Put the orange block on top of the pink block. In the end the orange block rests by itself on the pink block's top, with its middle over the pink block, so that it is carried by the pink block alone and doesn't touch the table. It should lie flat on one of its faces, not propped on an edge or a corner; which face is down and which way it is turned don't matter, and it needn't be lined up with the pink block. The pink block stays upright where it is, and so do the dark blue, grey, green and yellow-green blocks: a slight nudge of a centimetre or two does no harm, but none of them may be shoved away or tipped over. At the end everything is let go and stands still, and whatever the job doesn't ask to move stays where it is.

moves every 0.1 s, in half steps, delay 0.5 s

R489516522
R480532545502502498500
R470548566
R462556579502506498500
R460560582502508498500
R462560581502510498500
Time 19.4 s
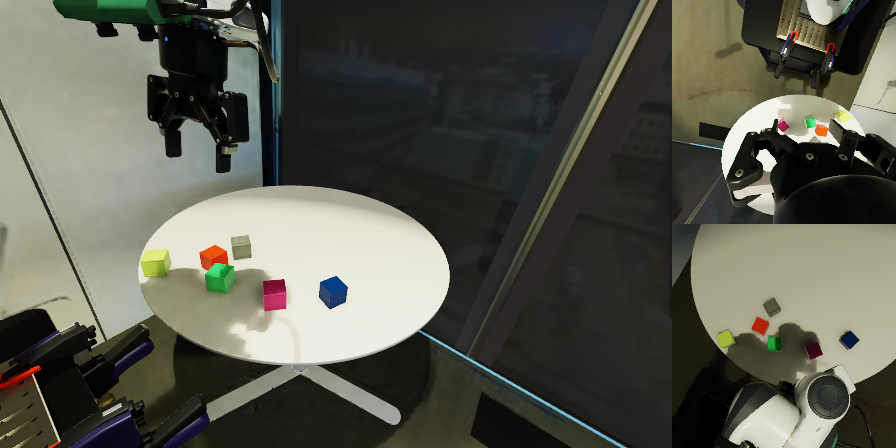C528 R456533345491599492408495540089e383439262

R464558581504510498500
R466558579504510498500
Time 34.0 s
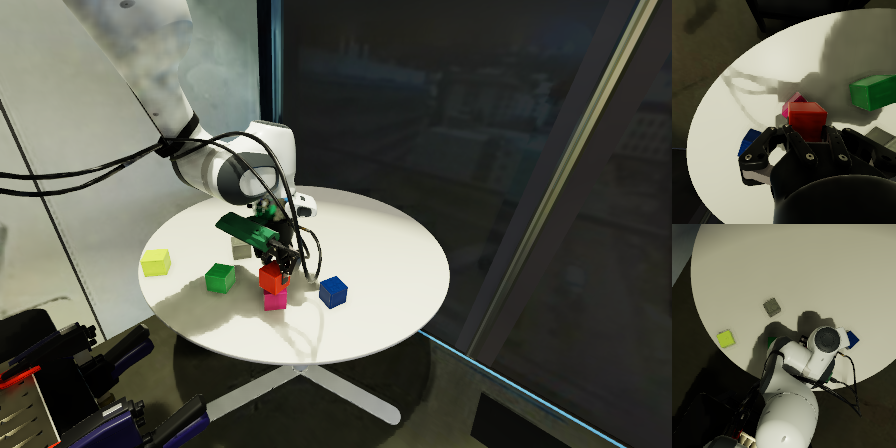C528 R477607378498600499416499554046e425460315

R502494500
R502490500
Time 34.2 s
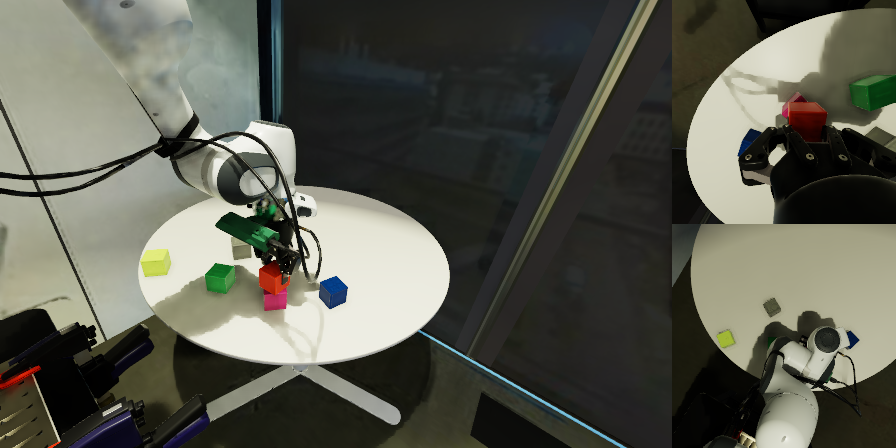C528 R477608378499600500416499554054e425460315

R502490500
R502490500
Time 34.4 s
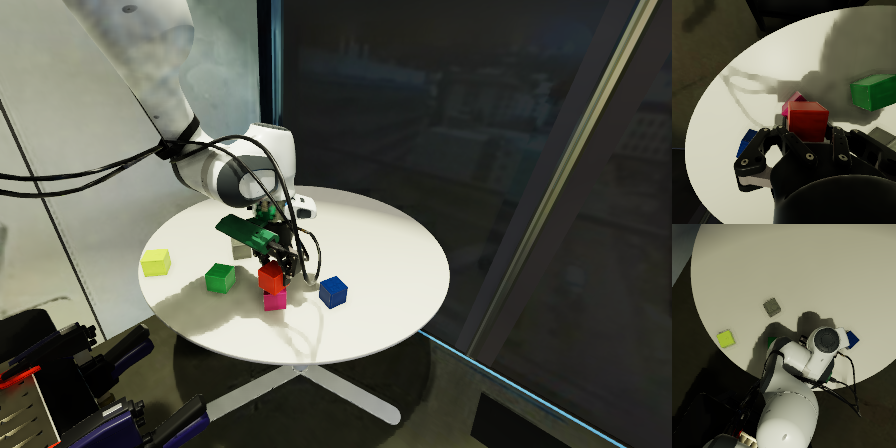C528 R477610378498600500416499554071e425461315

R502490500
R500490500
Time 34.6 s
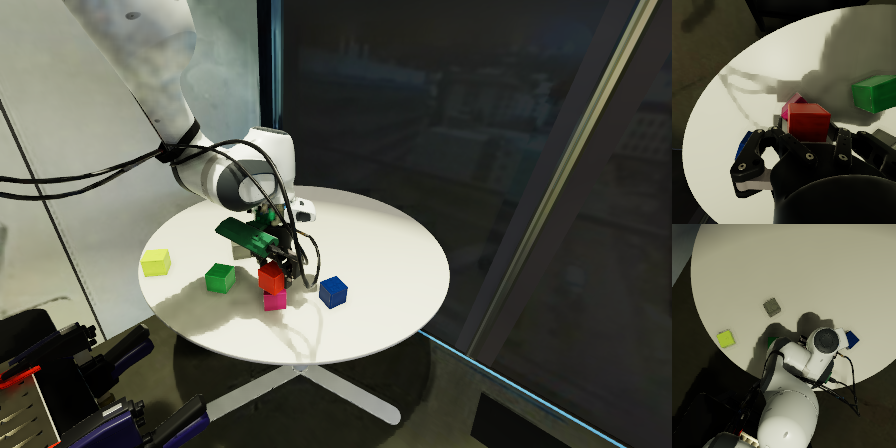C528 R477610378498600500416499554075e426461316

R500492498
R498496496
R498478496498500500514
R495456495498500500514
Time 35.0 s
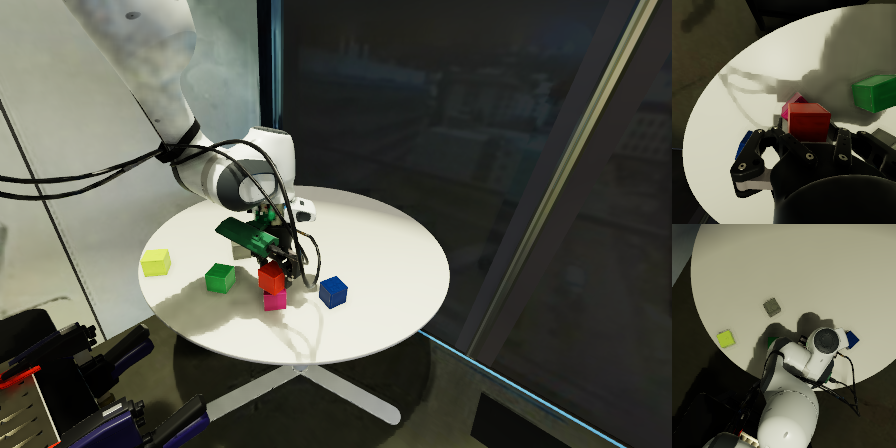C528 R477610378499600500416499554075e425461315

R495424495498500500511
R495396493
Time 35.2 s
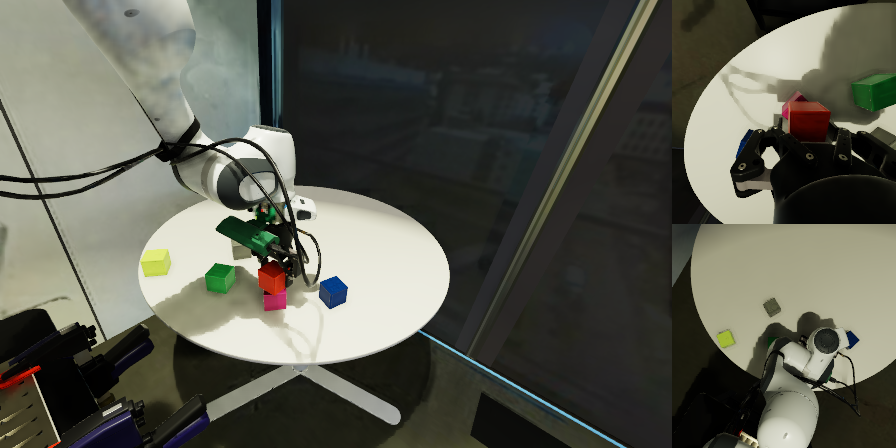C528 R477609379499600501416499554075e425461315

R491384491
R488382487
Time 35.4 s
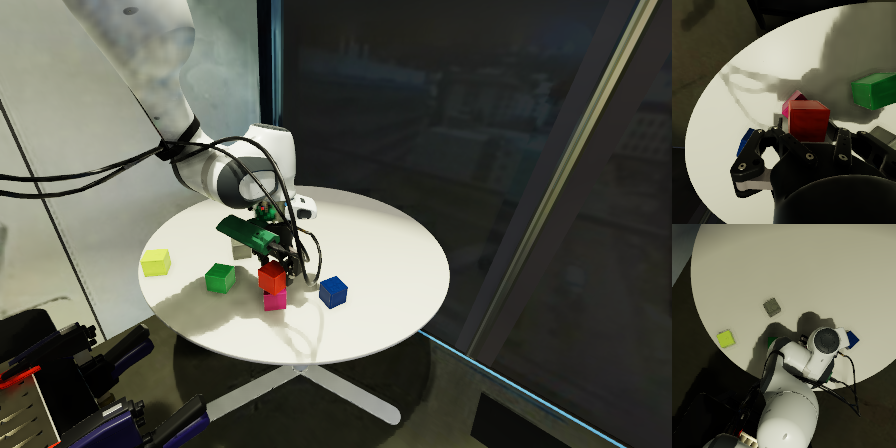C528 R477608379499600501416499554077e425460315

R486420486
R486458486
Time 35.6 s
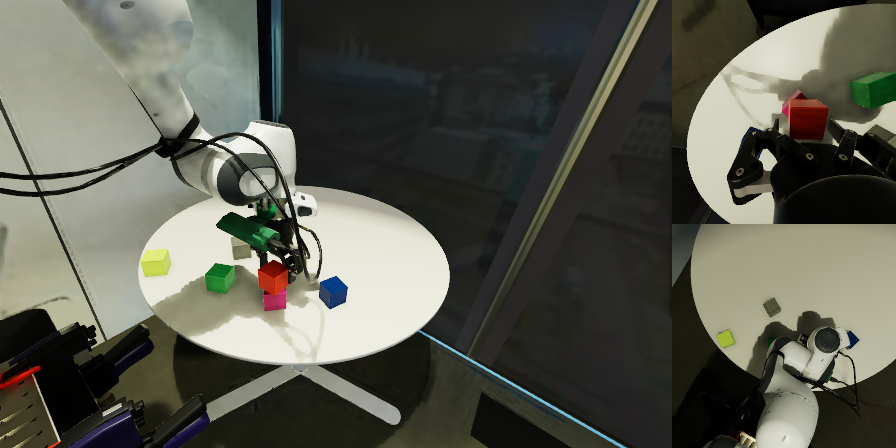C528 R478605379499600501416499554089e424459313

R486490488
R489508489
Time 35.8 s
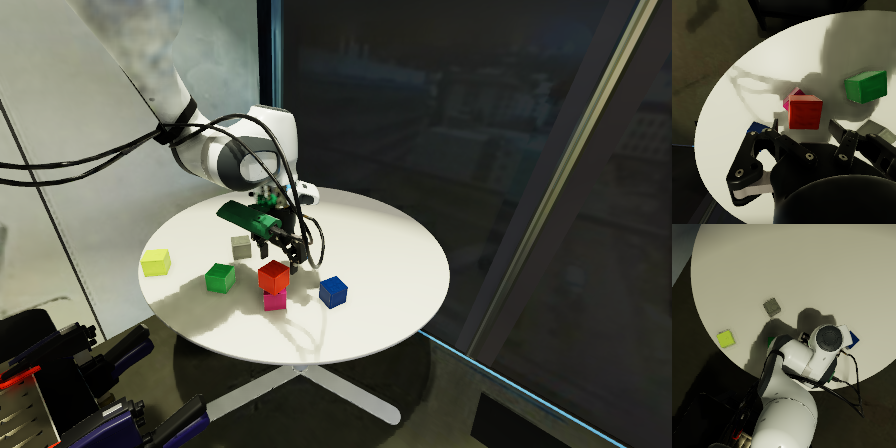C528 R479596380499600501416499554089e421455310

R491510495
R496504501
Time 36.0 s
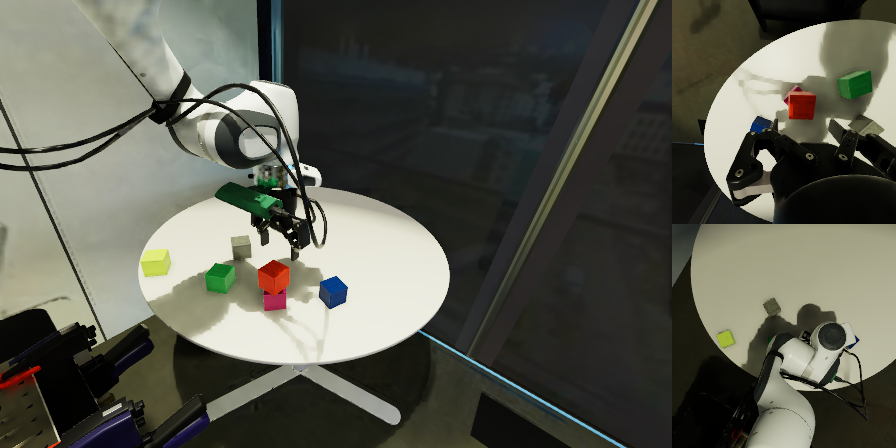C528 R479588379500600501416499554089e418452307

R501500504
R503498506
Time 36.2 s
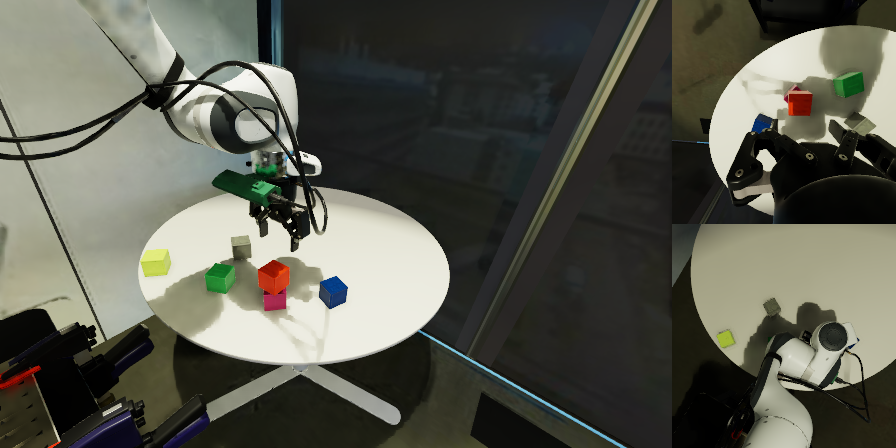C528 R478585379500600501416499554089e416450305

R505498505
R505498505
